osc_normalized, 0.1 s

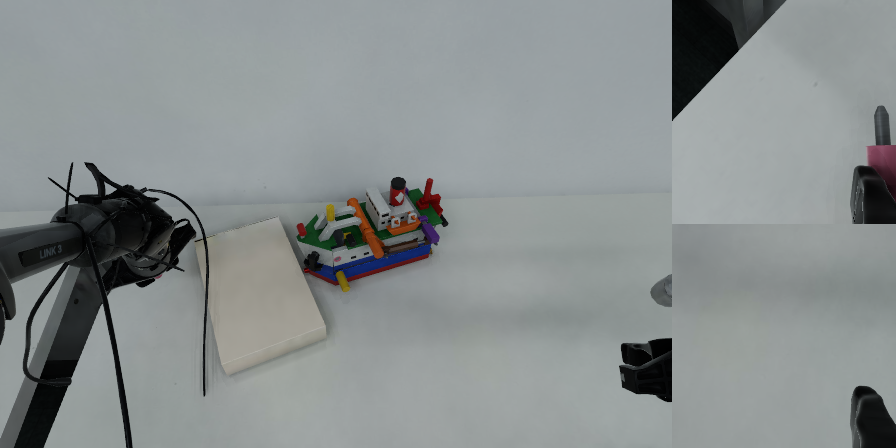R 231 -275 173, 61 4 -79, 7 -100 0, 21. L 434 332 72, 38 34 -86, 68 -73 1, 12. Camera 37 36 585, 68 1 -73, -1 -100 -3

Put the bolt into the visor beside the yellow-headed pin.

[0.000, 0.000, 0.000, 0.000, 0.000, 0.000, 0.58, -0.013, -0.090, 0.008, -0.003, 0.000, -0.034, 1.00]
